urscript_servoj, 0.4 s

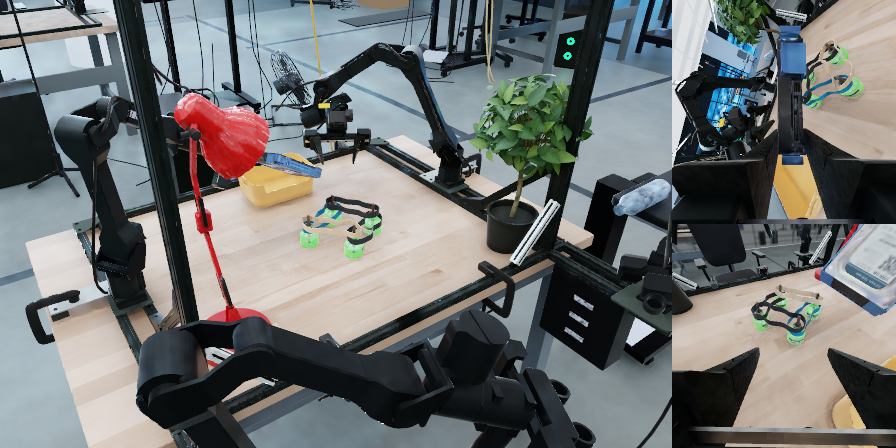R joints -48 117 81 -80 -54 -121, 131 -161 125, -72 44 -53, 52 86 0, 78. L joints 36 83 49 -3 45 91, 117 84 204, -26 -87 -43, -33 49 -81, 25. Camera -1011 598 784, 71 -46 -53, -55 -83 -1
servoj([-0.8363, 2.0394, 1.4098, -1.3913, -0.9425, -2.1038]) # right
rq_move(5) # right
servoj([0.6217, 1.4487, 0.8630, -0.0561, 0.7940, 1.5842]) # left
rq_move(174) # left

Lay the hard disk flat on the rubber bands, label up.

rq_move(1) # right
servoj([0.5623, 1.4924, 0.8448, 0.0965, 0.8018, 1.5856]) # left
rq_move(255) # left
